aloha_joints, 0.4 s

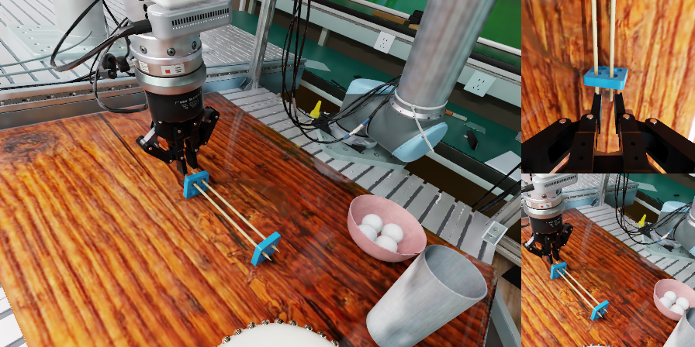R joints -17 -75 91 -94 -94 -105, 514 -72 59, -21 -1 -98, 98 -1 -21, 16. Camera 753 242 364, -66 -45 -60, -67 71 21
[-0.301, -1.307, 1.582, -1.637, -1.645, -1.836, 0.18]

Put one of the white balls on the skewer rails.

[-0.163, -1.509, 1.748, -1.662, -1.623, -1.991, 0.51]
